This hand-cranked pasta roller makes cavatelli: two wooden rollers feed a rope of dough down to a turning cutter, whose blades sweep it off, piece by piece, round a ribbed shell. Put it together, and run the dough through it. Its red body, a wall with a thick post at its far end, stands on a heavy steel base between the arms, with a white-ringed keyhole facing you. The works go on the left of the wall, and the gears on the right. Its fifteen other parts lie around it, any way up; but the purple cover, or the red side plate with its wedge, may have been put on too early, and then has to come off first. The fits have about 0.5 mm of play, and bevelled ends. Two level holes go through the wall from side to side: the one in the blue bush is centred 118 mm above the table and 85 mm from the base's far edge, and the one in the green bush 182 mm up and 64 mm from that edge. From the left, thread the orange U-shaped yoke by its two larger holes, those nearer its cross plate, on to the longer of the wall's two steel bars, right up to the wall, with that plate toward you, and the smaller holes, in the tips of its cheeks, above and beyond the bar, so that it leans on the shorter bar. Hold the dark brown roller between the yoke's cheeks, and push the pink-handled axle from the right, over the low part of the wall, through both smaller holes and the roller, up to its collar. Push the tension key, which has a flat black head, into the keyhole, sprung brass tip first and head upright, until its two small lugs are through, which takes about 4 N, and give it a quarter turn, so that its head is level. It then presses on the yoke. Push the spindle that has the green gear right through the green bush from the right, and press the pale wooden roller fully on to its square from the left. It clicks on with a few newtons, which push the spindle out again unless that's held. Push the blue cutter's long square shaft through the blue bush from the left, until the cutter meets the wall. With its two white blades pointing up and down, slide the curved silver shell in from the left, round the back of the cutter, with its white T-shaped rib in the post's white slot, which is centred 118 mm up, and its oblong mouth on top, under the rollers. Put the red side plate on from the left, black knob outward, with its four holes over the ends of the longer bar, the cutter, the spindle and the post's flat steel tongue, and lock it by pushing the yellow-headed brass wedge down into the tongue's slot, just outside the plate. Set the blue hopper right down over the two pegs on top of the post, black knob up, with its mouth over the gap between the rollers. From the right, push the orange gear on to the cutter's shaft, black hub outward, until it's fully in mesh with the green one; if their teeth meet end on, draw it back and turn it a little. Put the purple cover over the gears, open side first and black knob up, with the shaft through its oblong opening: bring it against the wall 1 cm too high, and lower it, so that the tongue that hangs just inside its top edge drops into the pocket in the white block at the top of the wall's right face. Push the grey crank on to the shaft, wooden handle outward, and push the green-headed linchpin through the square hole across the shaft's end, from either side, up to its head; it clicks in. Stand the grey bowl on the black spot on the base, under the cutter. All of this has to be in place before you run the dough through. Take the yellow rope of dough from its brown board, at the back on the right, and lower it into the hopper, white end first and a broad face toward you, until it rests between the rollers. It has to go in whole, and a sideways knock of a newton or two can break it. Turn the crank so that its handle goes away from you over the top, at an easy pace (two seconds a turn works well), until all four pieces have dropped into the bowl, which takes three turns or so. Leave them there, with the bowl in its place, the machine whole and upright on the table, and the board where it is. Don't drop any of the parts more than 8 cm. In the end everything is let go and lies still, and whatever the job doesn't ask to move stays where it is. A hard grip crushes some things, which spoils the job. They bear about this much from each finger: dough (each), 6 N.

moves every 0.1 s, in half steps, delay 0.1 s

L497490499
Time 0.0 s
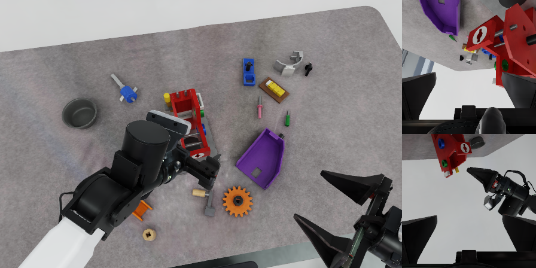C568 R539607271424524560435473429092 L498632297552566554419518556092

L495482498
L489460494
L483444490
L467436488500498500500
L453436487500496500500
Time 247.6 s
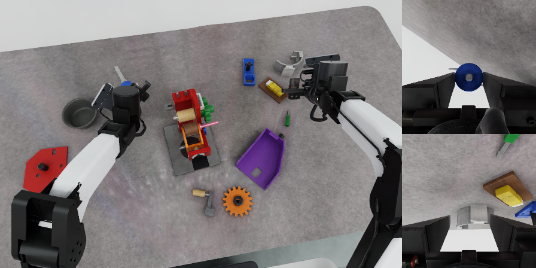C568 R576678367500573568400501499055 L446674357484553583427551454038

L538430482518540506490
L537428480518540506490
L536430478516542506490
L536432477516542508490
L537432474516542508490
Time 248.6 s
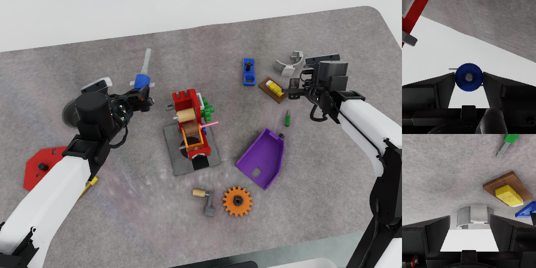C568 R576678367500573568400501499055 L461649344533538586412546514038

L531440461521540509490
L529438460521540509490
L528438458523540508490
L524440458523540508490
L523440456524538505490
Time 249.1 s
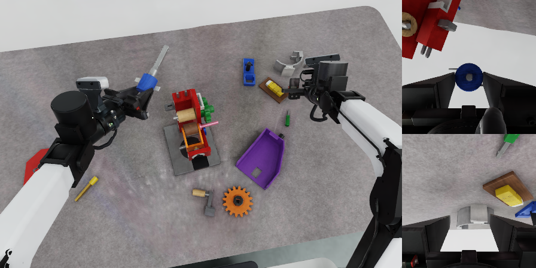C568 R576678367500573568400501499055 L466637335556529577419536546038

L519444457524536505490
L518442460526534505490
L513454469520528502490
L510462476516520502490
L506474484511510500490
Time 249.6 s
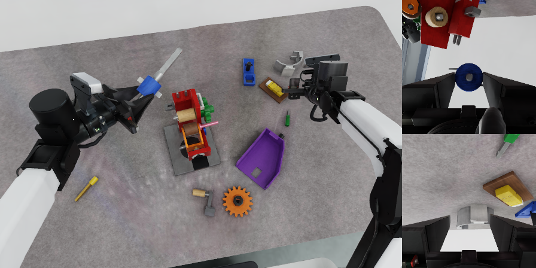C568 R576678367500573568400501499055 L469628327573521565432525569038

L504480490506506500490
L504482494506504500490
L504484494
L504484494
L504484494
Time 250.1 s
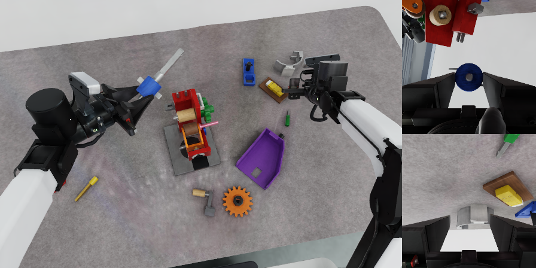C568 R576678367500573568400501499055 L469628326574520564433524570038

L503488497
L502492499
L502496499
hold
hold
hold
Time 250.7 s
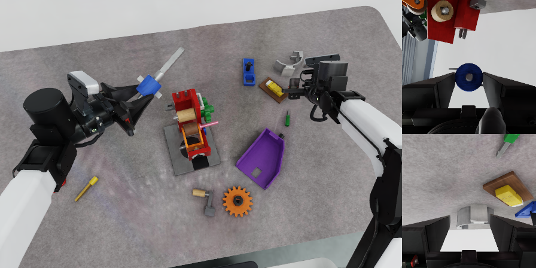C568 R576678367500573568400501499055 L469626326575519564434523571038

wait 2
L484496502503498503490
L469494504507494506490
L443488509511490511490
L428486508512486514490
L428488508512486514490
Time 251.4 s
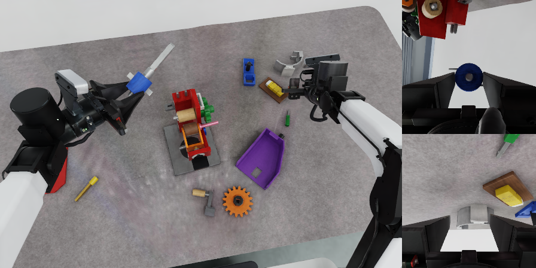C568 R576678367500573568400501499055 L462624326572518567430516570038

L429488506513486516490
L426488505513486516490
L421486502514486518490
L444490501510490513490
L447492498508490514490
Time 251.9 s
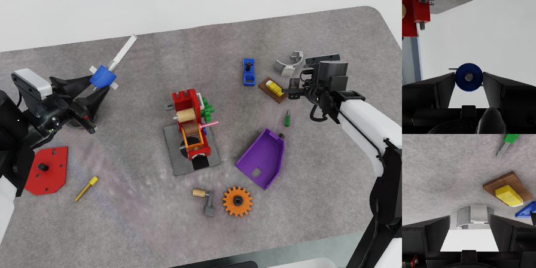C568 R576678367500573568400501499055 L444620328561517577422498562038

L437492494509488516490
L419488492512484519490
L444492495508490514490
L448496494506490515490
L439496489506488519490
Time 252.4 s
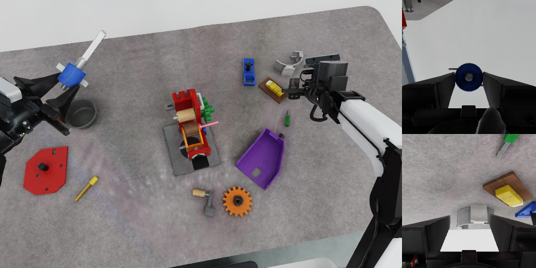C568 R576678367500573568400501499055 L431618327553517583418485556038

L422490485509486522490
L448494489506490515490
L451498486504490516490
L441498479506490519490
L425498475507486523490
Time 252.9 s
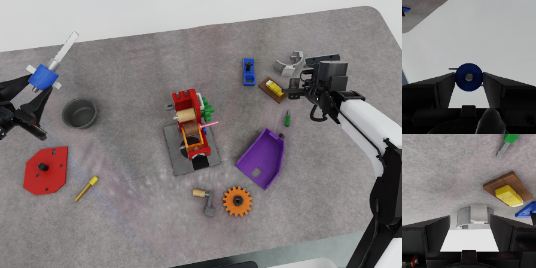C568 R576678367500573568400501499055 L416615323542518589417467546038

L428502472504488526490
L432506467503488527490
L442506470501490523490
L442510465503492527490
L440520460500492532490
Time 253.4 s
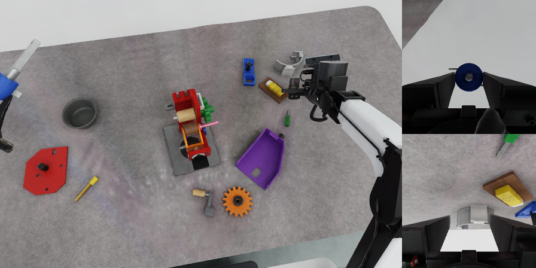C568 R576678367500573568400501499055 L401614317530520593422449536038

L459518469499494524490
L479532474496502528490
L484548472496506532490
L505564481495512530490
L533570495495518524490
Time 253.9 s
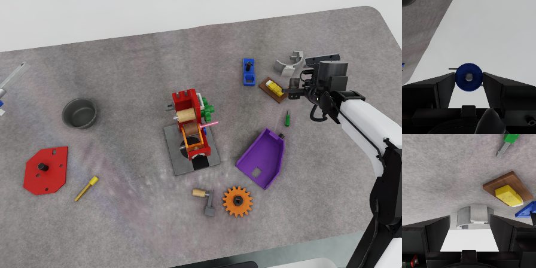C568 R576678367500573568400501499055 L393620310524526594437431535038

L538554502496518517490
L542546507498518512490
L551548509499520507490
L561554511496522506490
L540538507496514502490
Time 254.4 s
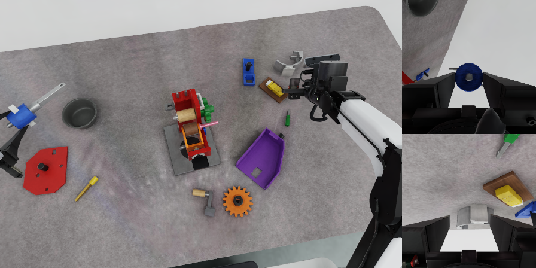C568 R576678367500573568400501499055 L403632311534531589452424545038

L542534507498514501490
L553540508498516501490
L567548509497520499490
L545536505497514499490
L546532502497514499490
